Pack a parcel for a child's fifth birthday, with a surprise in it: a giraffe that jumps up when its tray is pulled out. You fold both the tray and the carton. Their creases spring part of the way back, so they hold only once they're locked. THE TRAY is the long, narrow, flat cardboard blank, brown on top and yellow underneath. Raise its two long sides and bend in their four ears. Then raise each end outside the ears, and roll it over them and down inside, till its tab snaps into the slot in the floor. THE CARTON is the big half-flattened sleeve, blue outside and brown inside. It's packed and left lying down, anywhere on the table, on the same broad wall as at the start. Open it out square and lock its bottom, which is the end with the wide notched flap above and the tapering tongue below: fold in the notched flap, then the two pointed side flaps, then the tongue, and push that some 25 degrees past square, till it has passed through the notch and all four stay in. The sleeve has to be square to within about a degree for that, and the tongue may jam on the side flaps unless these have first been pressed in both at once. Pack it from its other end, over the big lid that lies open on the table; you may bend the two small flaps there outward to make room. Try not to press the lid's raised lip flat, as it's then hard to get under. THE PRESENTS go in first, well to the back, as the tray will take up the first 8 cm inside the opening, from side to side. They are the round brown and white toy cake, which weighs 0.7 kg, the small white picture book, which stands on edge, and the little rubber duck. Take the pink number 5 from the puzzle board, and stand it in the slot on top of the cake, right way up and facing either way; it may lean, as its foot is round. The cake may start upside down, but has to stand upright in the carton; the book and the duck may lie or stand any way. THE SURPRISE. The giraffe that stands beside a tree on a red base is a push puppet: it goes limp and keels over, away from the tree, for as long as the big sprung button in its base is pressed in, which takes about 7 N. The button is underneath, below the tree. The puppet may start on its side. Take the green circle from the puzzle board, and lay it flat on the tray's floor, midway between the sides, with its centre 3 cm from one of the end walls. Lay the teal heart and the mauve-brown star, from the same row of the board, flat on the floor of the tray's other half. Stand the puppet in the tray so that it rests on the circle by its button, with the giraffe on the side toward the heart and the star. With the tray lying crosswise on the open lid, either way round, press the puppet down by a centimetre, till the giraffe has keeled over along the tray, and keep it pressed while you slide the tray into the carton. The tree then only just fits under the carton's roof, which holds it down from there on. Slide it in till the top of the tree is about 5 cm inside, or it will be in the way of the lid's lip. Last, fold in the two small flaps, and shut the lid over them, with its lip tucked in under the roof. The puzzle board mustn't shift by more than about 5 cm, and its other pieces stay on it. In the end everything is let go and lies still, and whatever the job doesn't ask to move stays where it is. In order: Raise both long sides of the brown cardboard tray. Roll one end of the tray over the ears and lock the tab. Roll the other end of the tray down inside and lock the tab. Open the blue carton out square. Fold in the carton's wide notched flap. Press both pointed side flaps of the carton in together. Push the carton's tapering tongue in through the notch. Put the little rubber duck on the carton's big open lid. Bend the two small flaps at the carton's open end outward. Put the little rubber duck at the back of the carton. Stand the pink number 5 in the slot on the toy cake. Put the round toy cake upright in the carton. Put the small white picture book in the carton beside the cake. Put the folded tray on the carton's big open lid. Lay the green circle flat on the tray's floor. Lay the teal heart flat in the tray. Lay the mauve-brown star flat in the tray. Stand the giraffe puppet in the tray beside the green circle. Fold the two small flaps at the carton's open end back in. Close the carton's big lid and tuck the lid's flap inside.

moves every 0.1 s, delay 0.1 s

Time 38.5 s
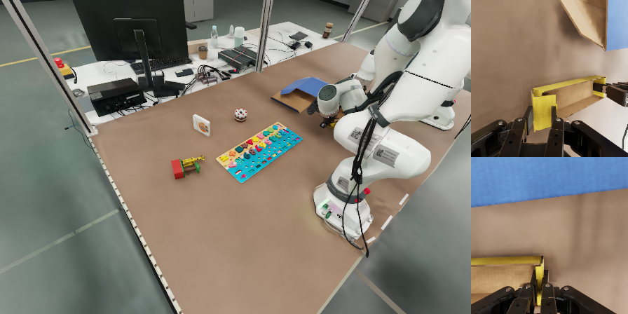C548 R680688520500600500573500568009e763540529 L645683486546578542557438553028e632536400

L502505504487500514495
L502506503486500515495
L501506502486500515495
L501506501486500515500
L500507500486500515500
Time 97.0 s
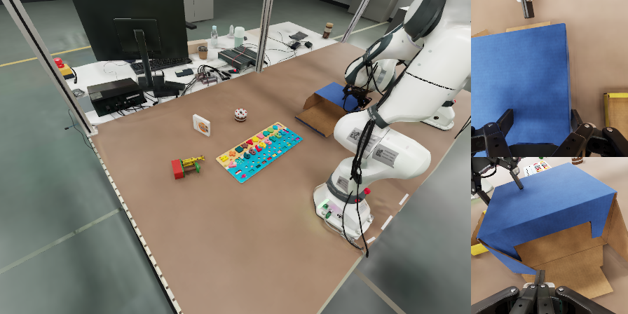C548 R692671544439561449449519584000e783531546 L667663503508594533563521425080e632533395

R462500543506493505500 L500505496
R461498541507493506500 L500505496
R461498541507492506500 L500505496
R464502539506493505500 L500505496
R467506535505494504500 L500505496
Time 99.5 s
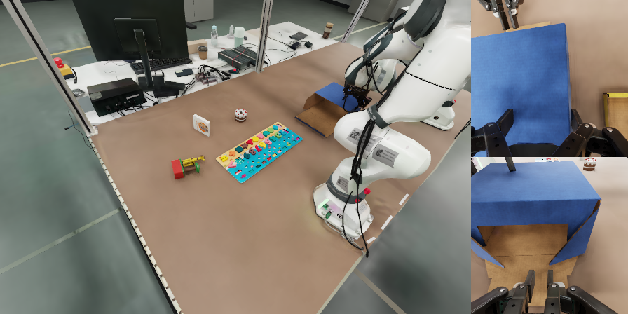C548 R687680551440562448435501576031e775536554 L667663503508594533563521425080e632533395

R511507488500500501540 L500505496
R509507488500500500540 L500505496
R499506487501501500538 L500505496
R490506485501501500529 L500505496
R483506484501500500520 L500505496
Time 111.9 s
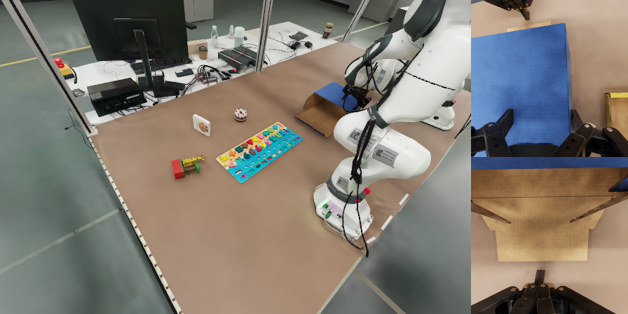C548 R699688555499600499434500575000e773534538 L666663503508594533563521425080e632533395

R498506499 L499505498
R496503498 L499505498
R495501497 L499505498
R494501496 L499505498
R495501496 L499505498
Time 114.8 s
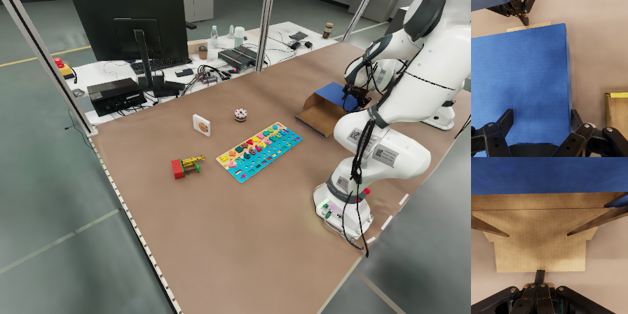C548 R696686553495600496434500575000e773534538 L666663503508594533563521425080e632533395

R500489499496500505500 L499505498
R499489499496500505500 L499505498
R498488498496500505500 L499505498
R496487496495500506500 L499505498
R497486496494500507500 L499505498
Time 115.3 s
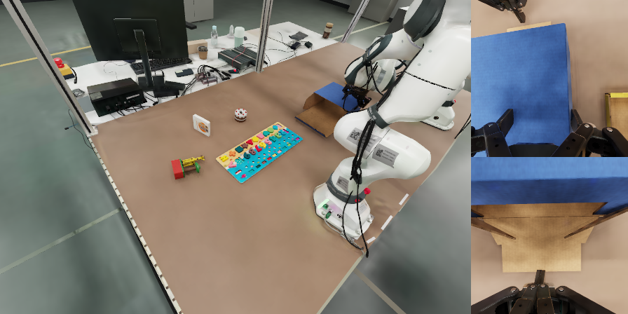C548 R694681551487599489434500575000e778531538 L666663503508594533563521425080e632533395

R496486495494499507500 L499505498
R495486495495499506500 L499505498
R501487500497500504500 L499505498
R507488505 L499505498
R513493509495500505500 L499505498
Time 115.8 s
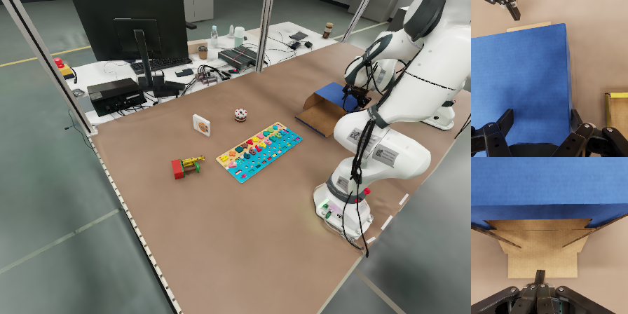C548 R693675550480596482434500575000e783529538 L666663503508594533563521425080e632533395

R513498510491500510500 L499505498
R513503512487500515500 L499505498
R513505512487500517500 L499505498
R511505511486500518500 L499505498
R513506513486500517500 L499505498
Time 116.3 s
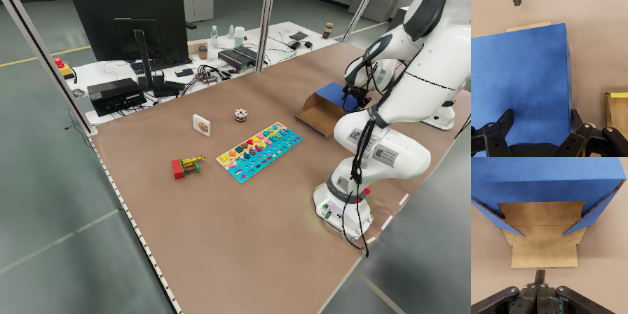C548 R700676556458583463434500575000e786528541 L666663503508594533563521425080e632533395

R507504508492500510500 L499505498
R502501503498500503500 L499505498
R496498495 L499505498
R498498498 L499505498
R502499503 L499505498
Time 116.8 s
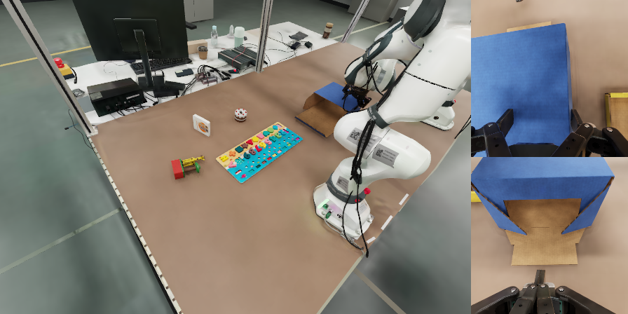C548 R702677557452577457434501575000e785530545 L666663503508594533563521425080e632533395

R502499502 L499505498
L499505498
L499505498
L499505498
L499505498
L499505498
L499505498
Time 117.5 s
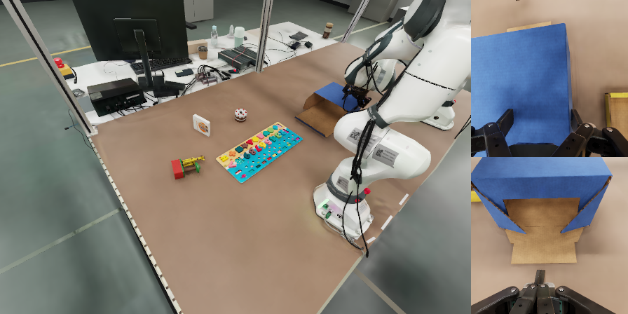C548 R702677558452576457434501575000e785529545 L666663503508594533563521425080e632533395

L499505498
L499505498
L499505498
R498501498498511494514 L499505498
R496503497495523488505 L499505498
R494503494494528485508 L499505498
R493503494493527486500 L499505498
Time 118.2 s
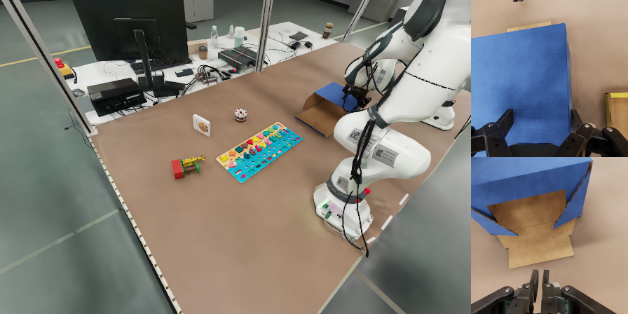C548 R701678558452580464452511587008e785529544 L666663503508594533563521425080e632533395

R494504497494527486509 L499505498
R494504497494528485505 L499505498
R494504495494527485509 L499505498
R494504495493527485505 L499505498
R495505498493527485509 L499505498
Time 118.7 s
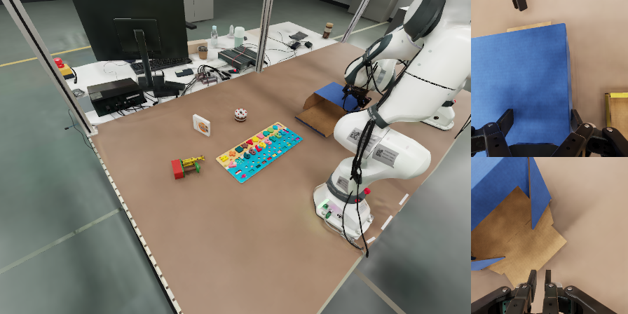C548 R699679555459588476506529596018e783529540 L666663503508594533563521425080e632533395

R495505497493527485505 L499505498
R495504496494524486514 L499505498
R496503497497517490510 L499505498
R496503498496518490509 L499505498
R495505497496521489500 L499505498
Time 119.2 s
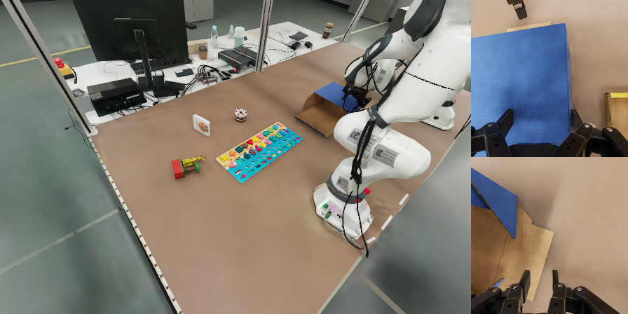C548 R697681553472594481554532578035e780530539 L666663503508594533563521425080e632533395

R496504498497513491500 L499505498
R496505497498514490500 L499505498
R495509497501511490500 L499505498
R492514495507504489500 L499505498
R491515493508501492500 L499505498
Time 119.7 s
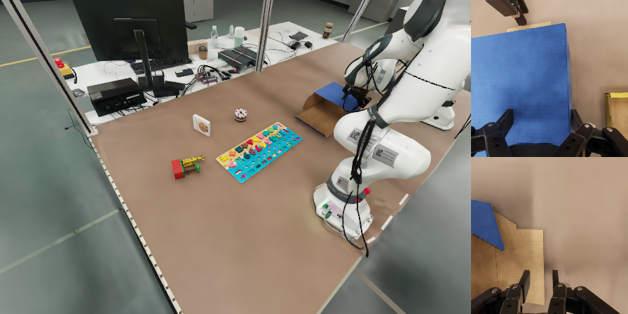C548 R695685551486598486573520565035e776532538 L666663503508594533563521425080e632533395

R493513497506501494500 L499505498
R496509501503500497500 L499505498
R496508501 L499505498
R496504498 L499505498
R495502497 L499505498
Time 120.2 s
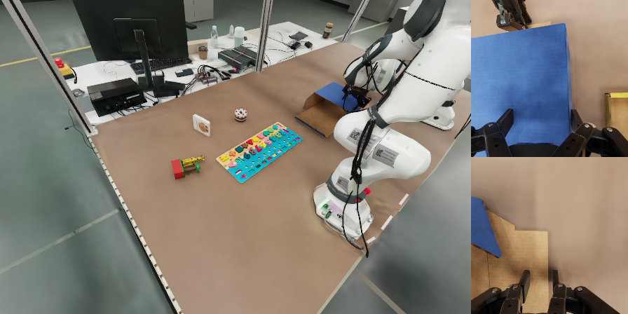C548 R693689550491599492574512566035e770535535 L666663503508594533563521425080e632533395

R500500500 L499505498
R500500500 L499505498
R502500501 L499505498
L499505498
L499505498
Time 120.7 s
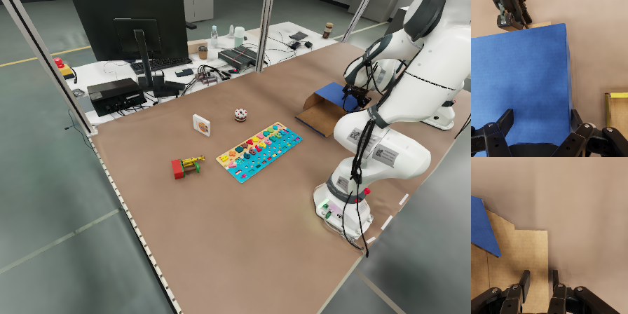C548 R693689550491599492574512566035e770535535 L666663503508594533563521425080e632533395

L499505498
L499505498
L499505498
L499505498
L499505498
L499505498
R499501501 L499505498
R499501501 L499505498
R498502501 L499505498
R497502500499500499500 L499505498
R497501499 L499505498
R497501498 L499505498
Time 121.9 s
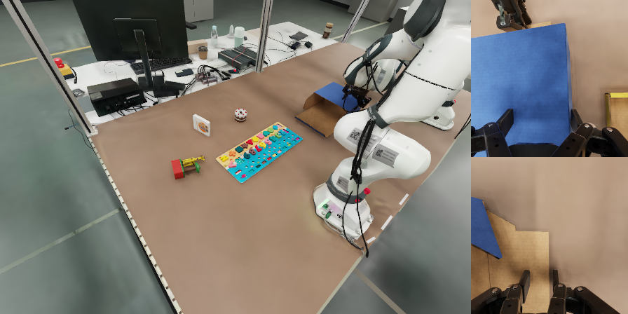C548 R693689550491599492574512566035e770535535 L666663503508594533563521425080e632533395

R497501498 L499505498
R496501497 L499505498
R496501497 L499505498
R496501497 L499505498
R497501497 L499505498
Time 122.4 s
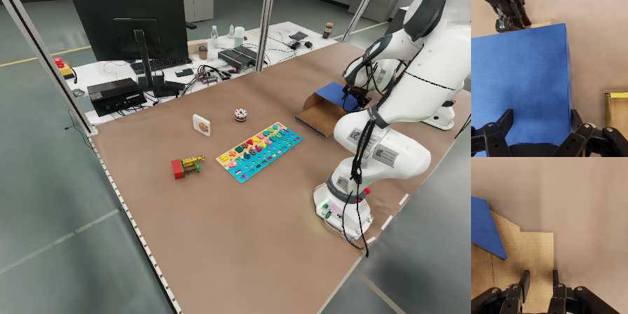C548 R692689549491599491574512566035e769536535 L666663503508594533563521425080e632533395

R497501497 L499505498
R497501497 L499505498
R497501497 L499505498
R497501497 L499505498
R497501497 L499505498
R497501497 L499505498
R497501497 L499505498
R497501497 L499505498
R497501497 L499505498
R497501497 L499505498
R497501497 L499505498
R497501497 L499505498
R497498497499500502500 L499505498
R497496497498500503500 L499505498
R497491497494500507500 L499505498
R496486497491500509500 L499505498
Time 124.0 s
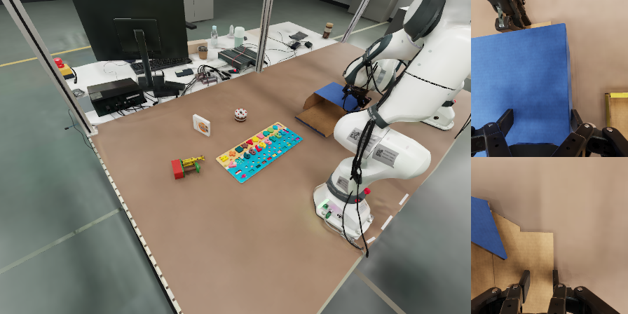C548 R692688549488599489574517565035e771535536 L666663503508594533563521425080e632533395

R496484496491500511500 L499505498
R497487496492500510500 L499505498
R500489496492500509500 L499505498
R498487498492500509500 L499505498
R498491499495499505500 L499505498
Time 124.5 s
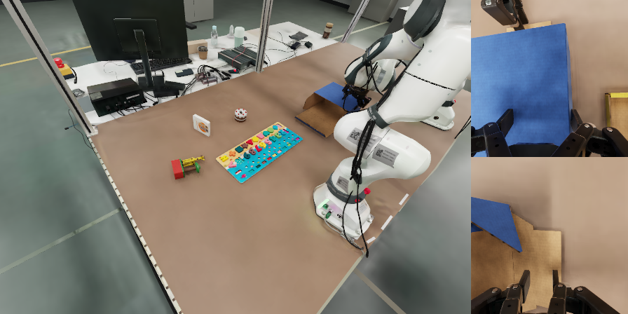C548 R690682548473593476570537561035e776533540 L666663503508594533563521425080e632533395

R499497499 L499505498
R500501497 L499505498
L499505498
L499505498
L499505498
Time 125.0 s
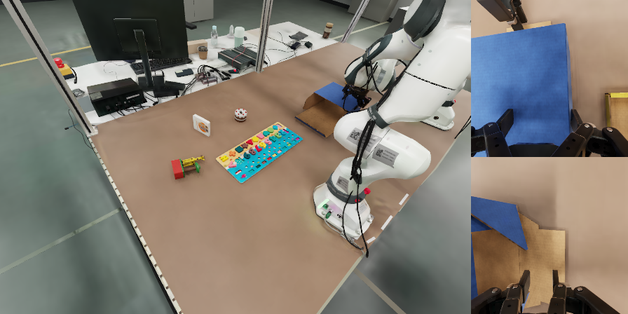C548 R690681548470592473568540561035e777532540 L666663503508594533563521425080e632533395

L499505498
L499505498
L499505498
L499505498
L499505498
L499505498
L499505498
R505505504504500495500 L499505498
R510511508509500490500 L499505498
R510514508510500488500 L499505498
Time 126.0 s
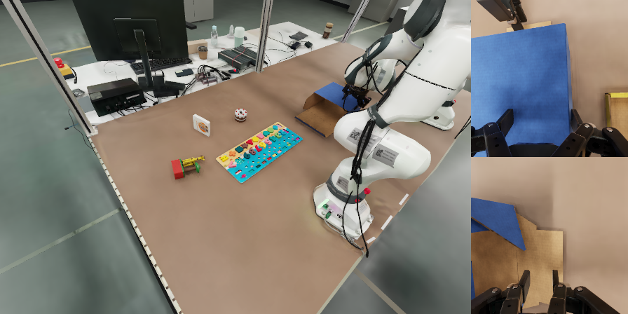C548 R691681549474594476570535562035e777532540 L666663503508594533563521425080e632533395

R507513505508500491500 L499505498
R502511505505500495500 L499505498
R500510502503501498500 L499505498
R497508499 L499505498
R498506499 L499505498
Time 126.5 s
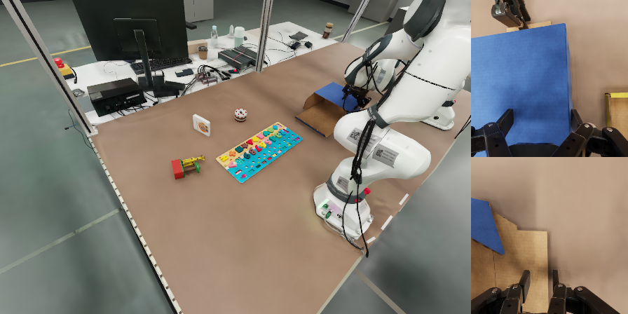C548 R693687550484598486573521565035e773534539 L666663503508594533563521425080e632533395

R498504500 L499505498
R498505499 L499505498
R497503498 L499505498
R496502498 L499505498
R496502497 L499505498
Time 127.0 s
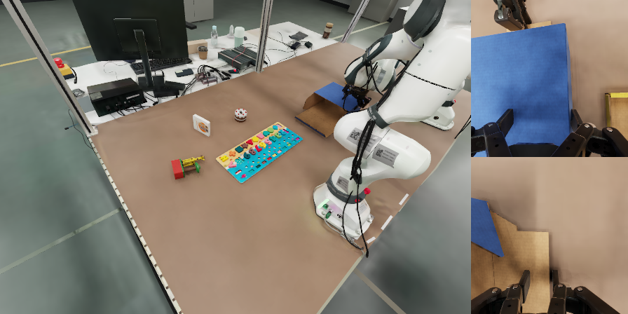C548 R692688550484598486573521565035e771535539 L666663503508594533563521425080e632533395

R496502497 L499505498
R497502497 L499505498
R497502497 L499505498
R497502498 L499505498
R497502498 L499505498
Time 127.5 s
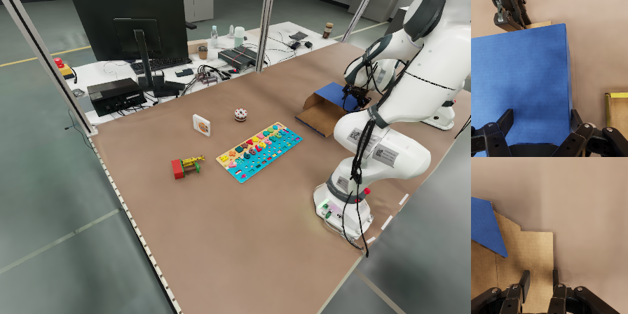C548 R692688549484598486573521565035e771535539 L666663503508594533563521425080e632533395

R497502498 L499505498
R497502498 L499505498
R497502498 L499505498
R497502498 L499505498
R497502498 L499505498
R497502498 L499505498
R497502498 L499505498
R497502498 L499505498
R497502498 L499505498
R497502498 L499505498
R497502498 L499505498
R497498498499499501500 L499505498
R497495497497499502500 L499505498
R496491497496500504500 L499505498
R496488497495500506500 L499505498
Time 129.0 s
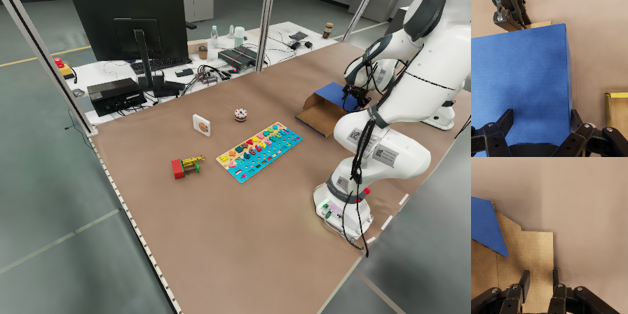C548 R691687549482597484573524564035e772535539 L666663503508594533563521425080e632533395

R496487496494500507500 L499505498
R497488496494500507500 L500505497
R497493496496500504500 L500505497
L500505497
R501502499 L500505497
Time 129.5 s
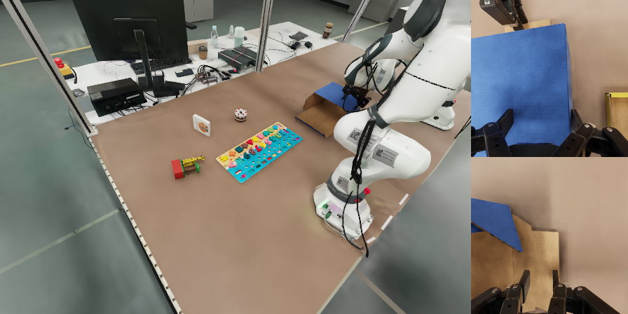C548 R690683548474594477571534562035e776533541 L666663503508594533563521425080e632533395

L500505497
L500505497
L500505497
L500505497
L500505497
L500505497
L500505497
L500505497
L500505497
L500505497
R506501504499500501500 L500505497
R510502508498500502500 L500505497
R510502508498500503500 L500505497
R503503502497499504500 L500505497
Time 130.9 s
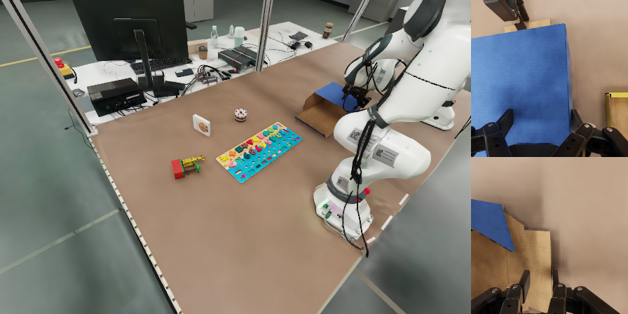C548 R693684551473593476570536561035e775533542 L666663503508594533563521425080e632533395

R500506497496499504500 L500505497
R500507498496500504500 L500505497
R499506501498500502500 L500505497
R498503499 L500505497
R497502496 L500505497
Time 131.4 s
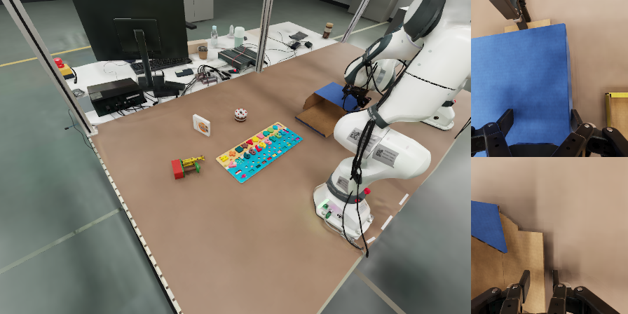C548 R693687551469591472568542560035e774534544 L666663503508594533563521425080e632533395

R497502497 L500505497
R495500496 L500505497
R495500495 L500505497
R497500497 L500505497
L500505497
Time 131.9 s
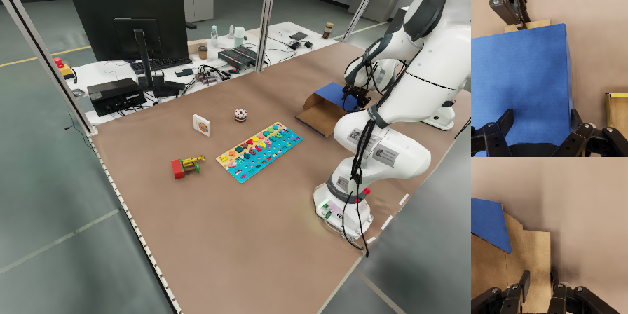C548 R691687549469591472568542560035e773535544 L666663503508594533563521425080e632533395

L500505497
L500505497
L500505497
L500505497
L500505497
L500505497
L500505497
L500505497
L500505497
L500505497
L500505497
R499498499498500502500 L500505497
R497497498496500504500 L500505497
R498494499496500506500 L499505497
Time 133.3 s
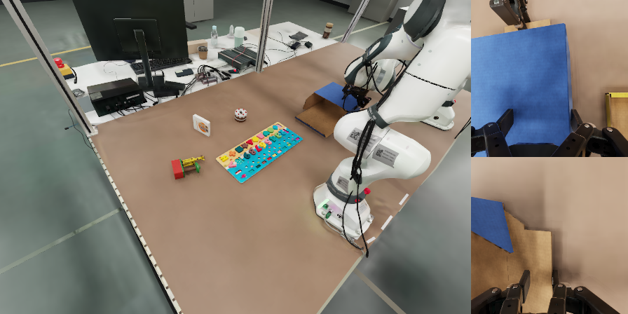C548 R691687548468590470567544559035e773535545 L666663503508594533563521425080e632533395

R498492499496500506500 L500505497
R498490497496500505500 L500505497
R498489497496500504500 L500505497
R497488496497500503500 L500505497
R497488495498500503500 L500505497
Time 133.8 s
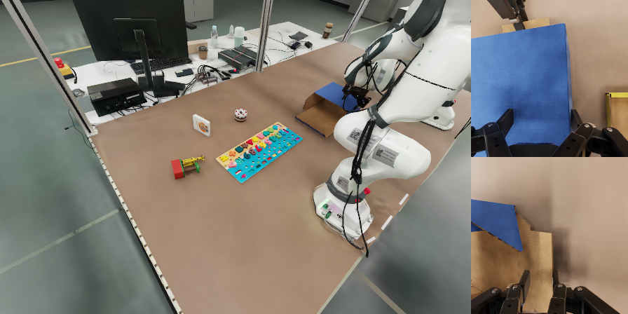C548 R690683548460584464563554556035e776533546 L666663503508594533563521425080e632533395

R496488495498500503500 L500505497
R497488495497500502500 L500505497
R498493497 L500505497
R500497498 L500505497
L500505497
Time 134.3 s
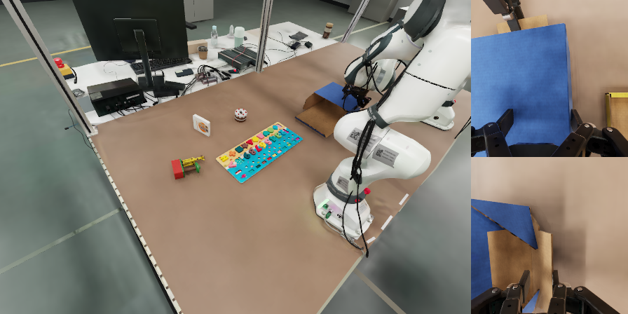C548 R689678547457582461562558554035e779532544 L666663503508594533563521425080e632533395

L500505497
L500505497
L500505497
L500505497
L500505497
L500505497
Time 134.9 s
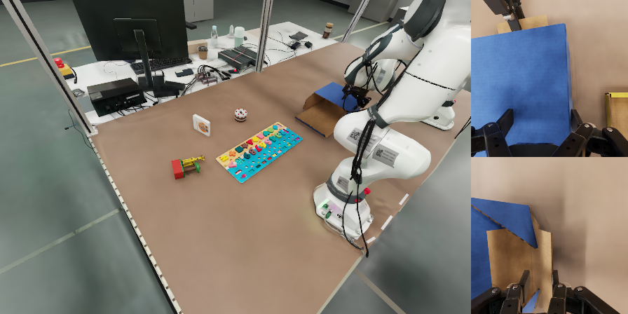C548 R689678547458582462562557554035e779532544 L666663503508594533563521425080e632533395

L500505497
L500505497
L500505497
L500505497
R505500504 L499505497
R510499508501500499500 L500505497
R511499509506491504496 L500505497
R509498507510482509500 L500505497
R507499506511478512491 L500505497
R508499508511477514495 L500505497
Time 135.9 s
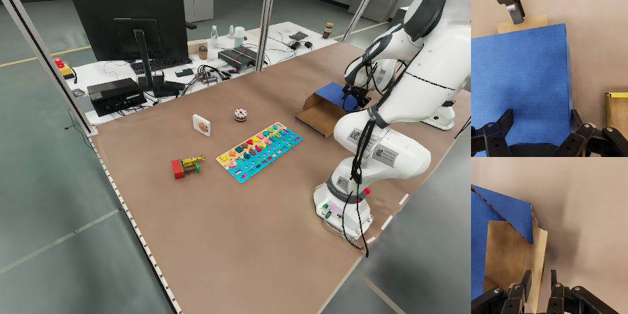C548 R694678550458583463542554573029e781531544 L666663503508594533563521425080e632533395

R507499507512476514491 L500505497
R507499507512476514495 L499505497
R506499505512476514490 L500505497
R507499506512476514495 L500505497
R508499507512476514491 L500505497
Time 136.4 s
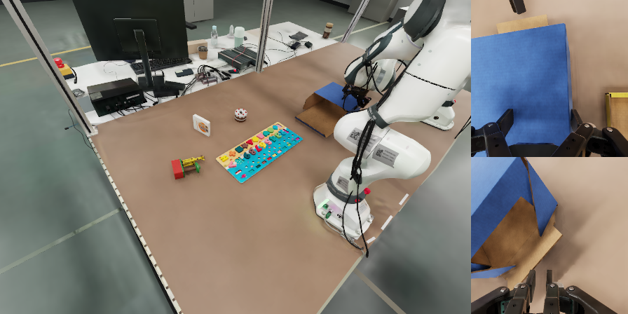C548 R697678554454580461491539592015e783530545 L666663503508594533563521425080e632533395

R507499506512475514495 L499505497
R507499507512475514485 L500505497
R508499507512476514489 L500505497
R508499507512476514492 L500505497
R507499506513476514500 L500505497
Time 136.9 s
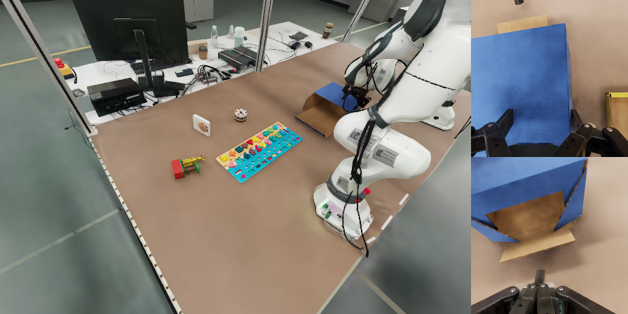C548 R701677557453578458443510582000e785530546 L666663503508594533563521425080e632533395

R504500504507486508500 L500505497
R501500501501497502500 L500505497
L500505497
L500505497
L499505497
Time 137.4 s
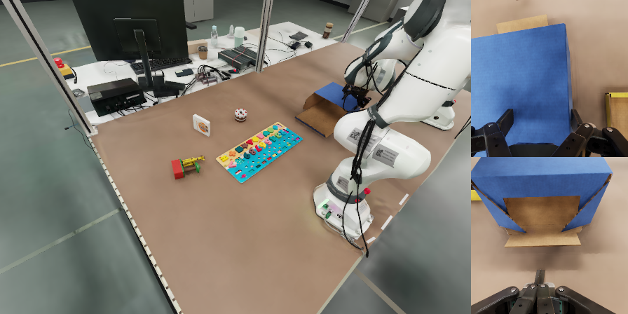C548 R702677558452577457434501575000e785530547 L666663503508594533563521425080e632533395

L500505497
L500505497
L500505497
L499505497
L499505497
L500505497
L500505497
L500505497
R494508495499499501500 L500505497
R488516491498498502500 L500505497
R484519489498499503500 L500505497
R484515490 L500505497
R485505489499502501500 L500505497
R485502488498502500500 L499505497
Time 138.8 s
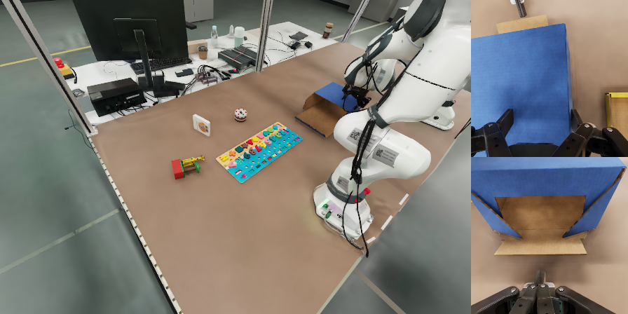C548 R695683553451574454433502574000e778534552 L666663503508594533563521425080e632533395

R486497489495503502500 L500505497
R487493491493503504500 L500505497
R488488490490503507500 L500505497
R486484488489503508500 L500505497
R484483487489503508500 L500505497
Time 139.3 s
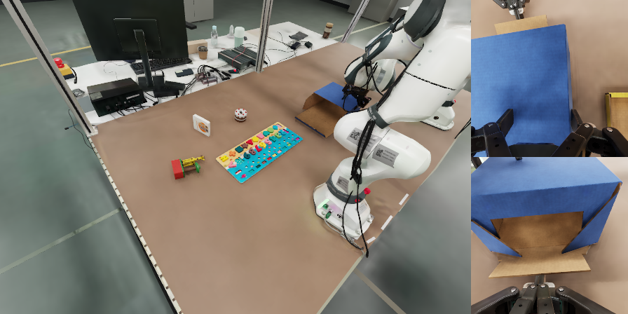C548 R689680547443562447437508577000e776536554 L666663503508594533563521425080e632533395

R485486487490503506500 L499505497
R484489487491502506500 L499505497
R485492487492502506500 L499505497
R484494487493502506500 L500505497
R485495487495501505500 L500505497
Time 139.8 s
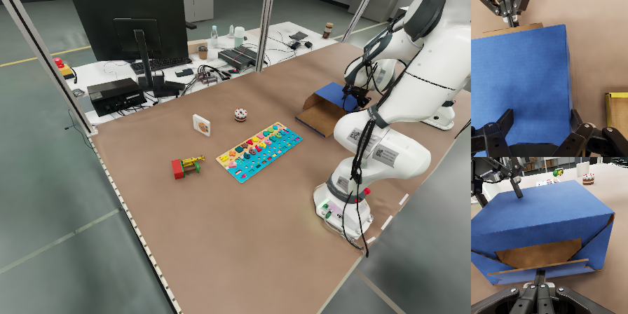C548 R682674541435547440439514578000e774537556 L666663503508594533563521425080e632533395

R487498489497500503500 L499505497
R488499489 L499505497
R488500490499500501500 L499505497
R488500489499500501500 L500505497
R488502490 L500505497
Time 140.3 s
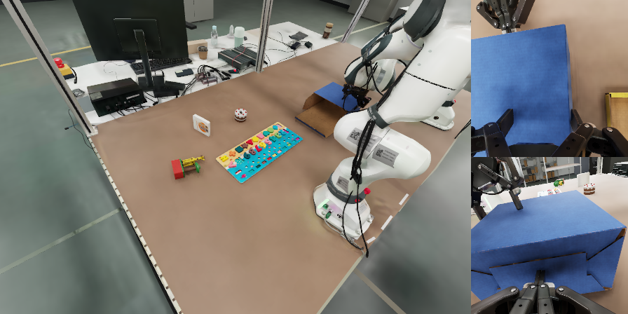C548 R677674536434543438438515577000e771540557 L666663503508594533563521425080e632533395

R487503488 L499505497
R486505487 L500505497
R487507488 L500505497
R489508490 L500505497
R490509490 L500505497
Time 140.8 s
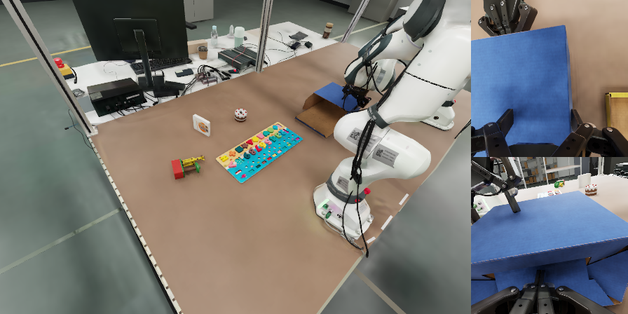C548 R672675532434542438438515577000e769541557 L666663503508594533563521425080e632533395

R502505500 L500505497
R513501511502501499500 L500505497
R522497519502500498500e512489493 L500505497
R523494518502500498500e513488492 L500505497
R521494515 L500505497
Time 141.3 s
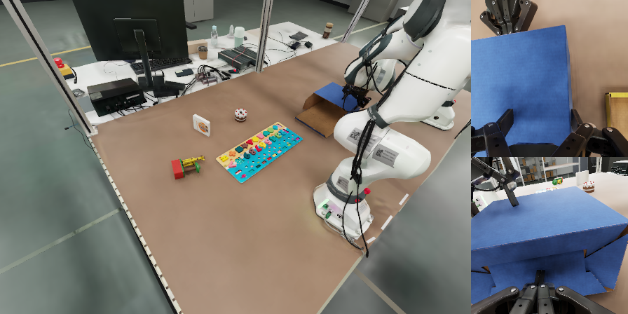C548 R677676537434545439439515578000e771540557 L666663503508594533563521425080e632533395

R522495516502500498500 L500505497
R524491521506498498500 L500505497
R523487519509496498500 L500505497
R519487513509496497500 L500505497
R515492510507497497500 L500505497
